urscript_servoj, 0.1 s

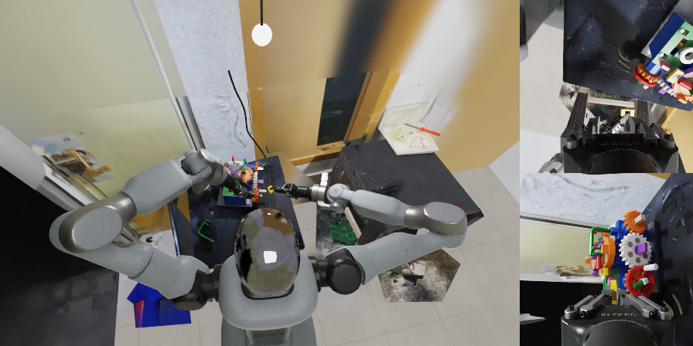R joints -126 -19 65 124 157 -14 -8, 419 -70 188, 40 84 -38, -5 -39 -92, 8. L joints 79 61 -50 -121 62 -24 -35, 356 30 294, 10 -54 -83, 94 34 -10, 46. Camera -173 16 1247, 54 -3 -84, -8 -100 -2
servoj([-2.2037, -0.3281, 1.1271, 2.1585, 2.7462, -0.2474, -0.1337]) # right
rq_move(235) # right
servoj([1.3745, 1.0602, -0.8677, -2.1147, 1.0811, -0.4169, -0.6080]) # left
rq_move(141) # left

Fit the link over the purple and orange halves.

servoj([-2.2731, -0.2969, 1.2398, 2.2923, 2.7798, -0.2155, -0.1648]) # right
rq_move(255) # right
rq_move(139) # left
